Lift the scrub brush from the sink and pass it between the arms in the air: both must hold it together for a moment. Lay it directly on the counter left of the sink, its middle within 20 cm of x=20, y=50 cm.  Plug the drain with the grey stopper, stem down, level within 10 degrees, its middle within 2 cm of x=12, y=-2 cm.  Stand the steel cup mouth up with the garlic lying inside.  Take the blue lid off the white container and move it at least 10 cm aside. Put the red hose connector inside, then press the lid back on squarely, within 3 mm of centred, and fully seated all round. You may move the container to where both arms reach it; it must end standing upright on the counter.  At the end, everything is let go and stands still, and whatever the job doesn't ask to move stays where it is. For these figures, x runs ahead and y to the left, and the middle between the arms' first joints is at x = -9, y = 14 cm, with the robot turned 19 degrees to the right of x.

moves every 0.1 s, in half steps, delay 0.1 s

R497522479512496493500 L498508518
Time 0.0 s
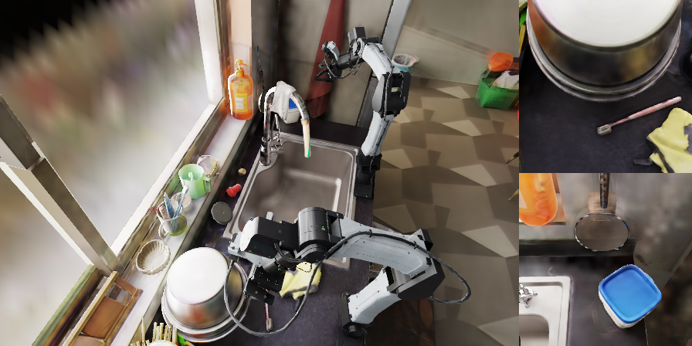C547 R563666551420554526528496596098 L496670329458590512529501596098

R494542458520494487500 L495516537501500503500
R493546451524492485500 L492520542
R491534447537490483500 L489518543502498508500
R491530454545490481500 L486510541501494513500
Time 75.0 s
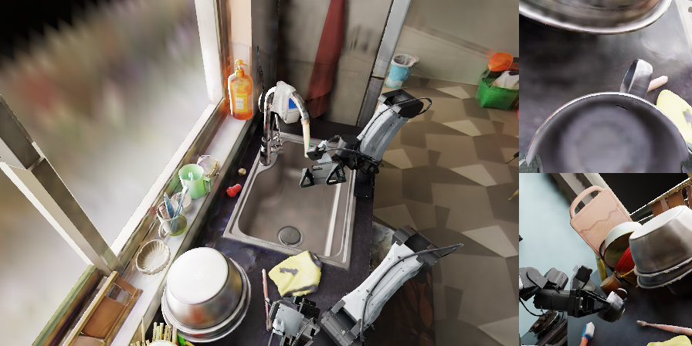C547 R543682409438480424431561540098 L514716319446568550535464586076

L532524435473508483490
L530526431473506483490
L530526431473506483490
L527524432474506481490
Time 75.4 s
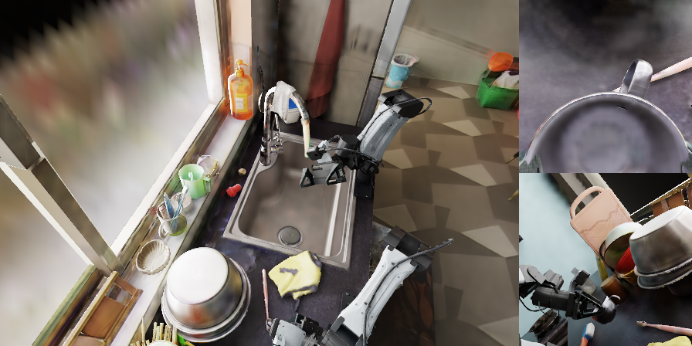C547 R543682409438480424431560540098 L516719303450579535533480592076

L525526428473506483490
L524528425473504483490
L521528433475504484490
L519534441478504486490
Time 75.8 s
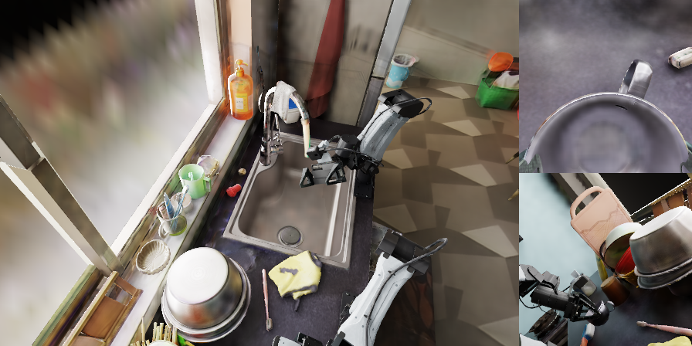C547 R543682409438480424431560540098 L518723291455587521531494595076

L516542449481504488490
L514550466489502491490
L514558485495502492490
L516554505503504492490
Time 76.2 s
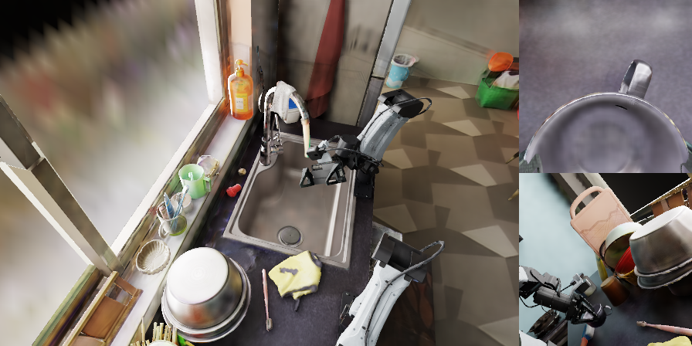C547 R543682409438480424431561540098 L518728283457590512531503595076

L516548515507502493490
L514538516509502494490
L514534519510502495490
L515530521512502493490
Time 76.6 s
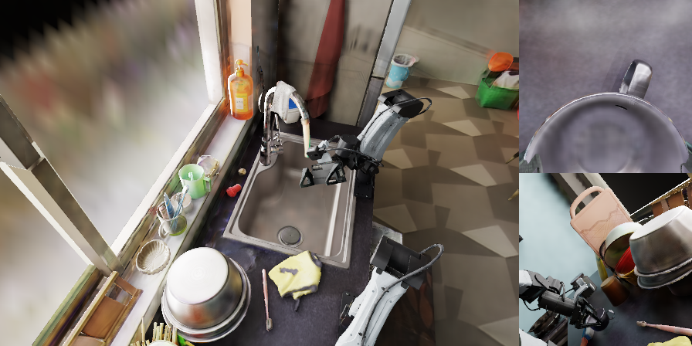C547 R543682409438480424431561540098 L518731282457590510532505595076

L517526525512502493490
L519522526512502493524
L518520528513502494524
L518520528514502492521
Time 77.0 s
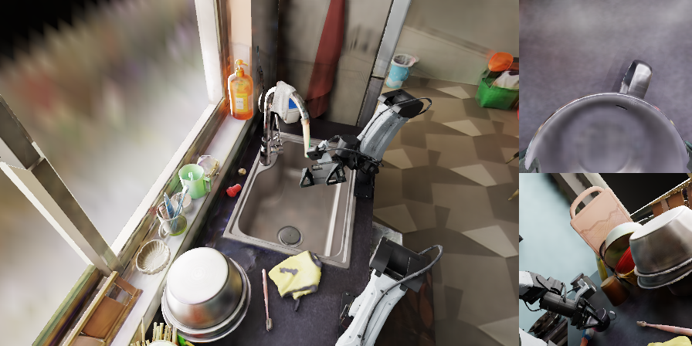C547 R543682409438480424431561540098 L518732282457590509532505595098

L519520529514502492500
L518518528514502492500
L515512521510502495500
L508476517509500496500
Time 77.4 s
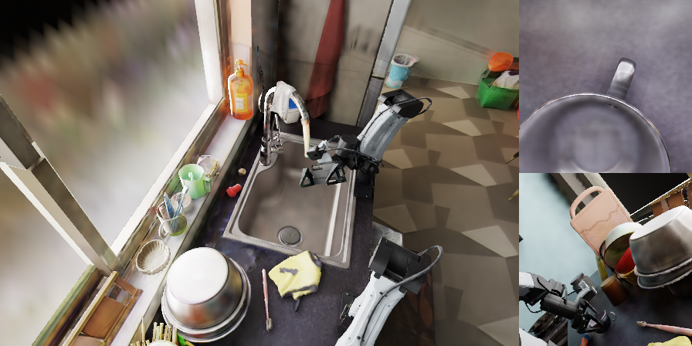C547 R543682409438480424431561540098 L519734283459590512533502595098

L504450512
L498442506
L493434503
L492440509
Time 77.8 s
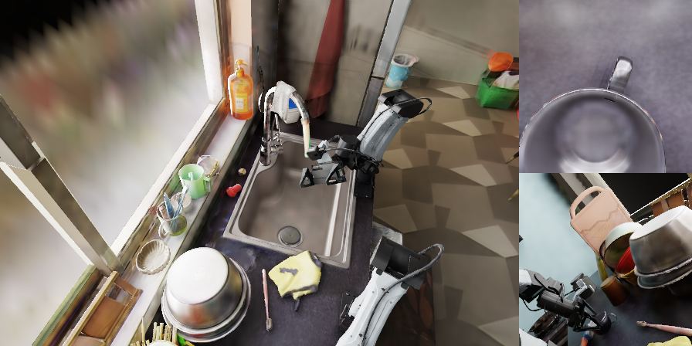C547 R543682409438480424431561540098 L520729285461591515533498595098

L492444512
L491448511
L489454510
L490460508
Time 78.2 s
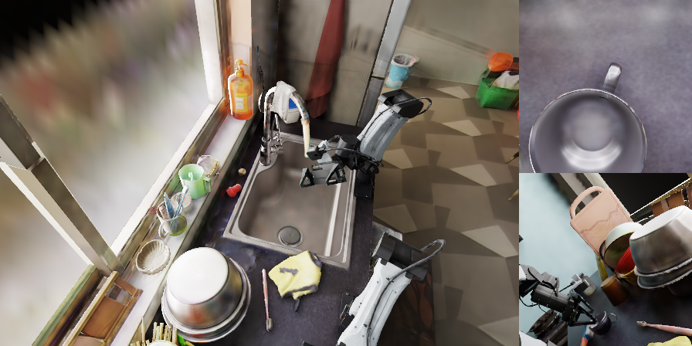C547 R543682409438480424431561540098 L520723287461591516533497595098

L490466505
L490466505
L488464504495500504500
L486462503494500506500
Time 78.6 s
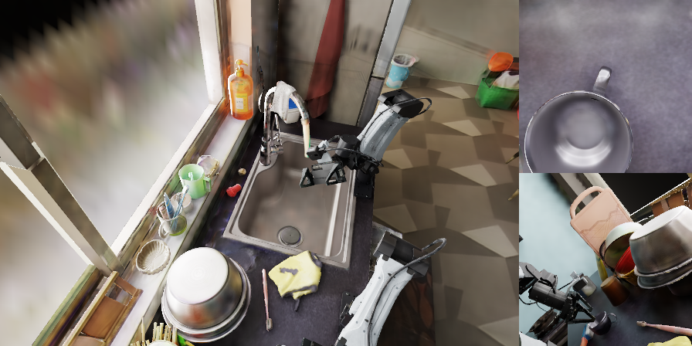C547 R543682409438480424431561540098 L521721288462591517533496594098

L487466501494500506500
L489472498495498504500
L490478496495498504500
L489478495495498504500
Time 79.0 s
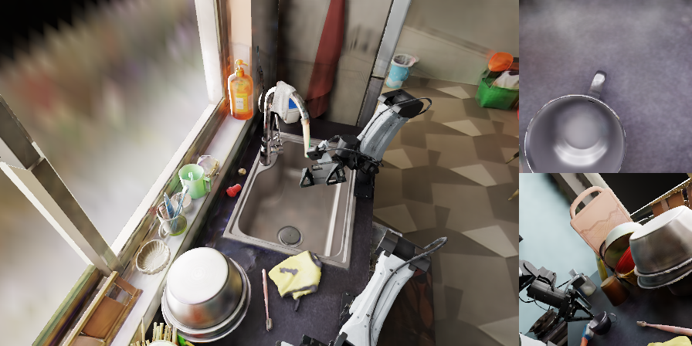C547 R543682409438480424431561540098 L520719289461591517533497594098

L490480494495498504500
L490480494494498506500
L490482494495498504500
L493488496
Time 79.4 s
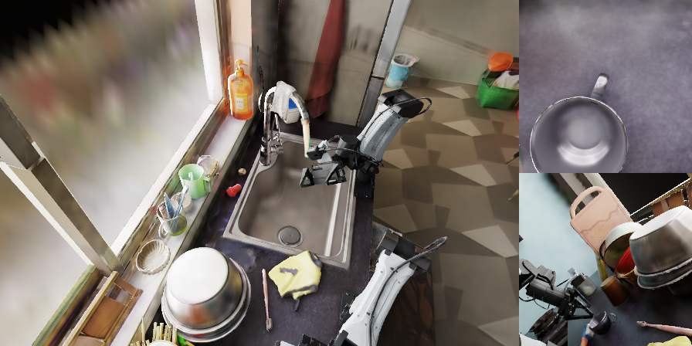C547 R543682409438480424431561540098 L519717288460590515532499595098

L497494498
hold
hold
hold
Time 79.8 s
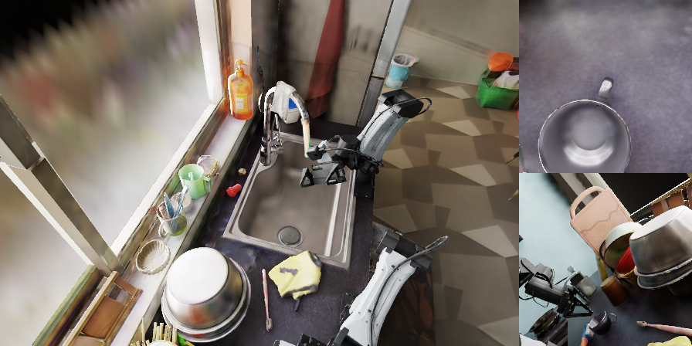C547 R543682409438480424431561540098 L519717288459590514532499595098

R505510510504508493500 L496496528502504501500
R512520519509516489500 L493492560505508503500
R513530527512524484500 L491488582508510503500
R512542529517528480500 L496492592512508500500
R504558531522532473500 L498496596514504500500
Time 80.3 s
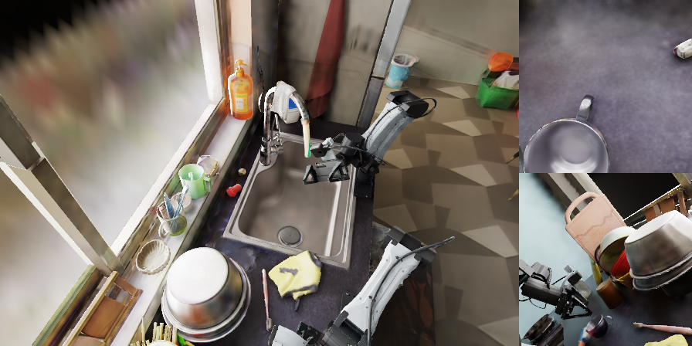C547 R546681413432482429436562545098 L517713298458589517539501592098

R502568534525534471500 L498498593517502499500
R501574536527534469500 L498496593517502499500
R502578537529536469500 L494496591517502499500
R504578538529534469500 L495498589515502498500
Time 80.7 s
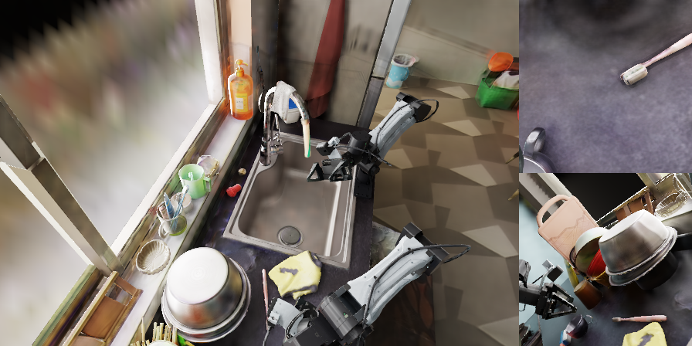C547 R548685417422493438449564557098 L515711313458588524545497589098

R506574542528536471500 L494496588515500498500
R504568545529536473500 L491496585513498499500
R507560545528536475500 L487496577510496499500
R506554546526536474500 L484498573509494501500
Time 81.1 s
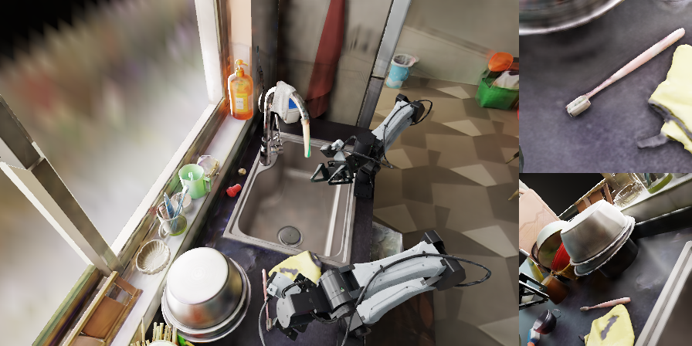C547 R551695421414511450467562571098 L515708331461586534552490585098

R509542549522538476500 L478498571507494504500
R509530549520538480500 L475500569506494506500
R511528550519538481500 L472502570505492508500
R511528554519538481500 L467504571504492509500
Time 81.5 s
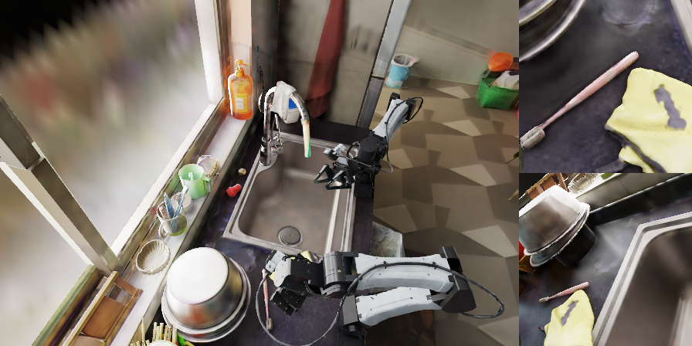C547 R554701426410525464484557580098 L515707345462584539557487582098

R511526554518538483500 L465506570504492512500
R509526560519538481500 L459508571503490514460
R508526566521536482500 L457510572504490517460
R508524569521534482500 L454508575503490518469
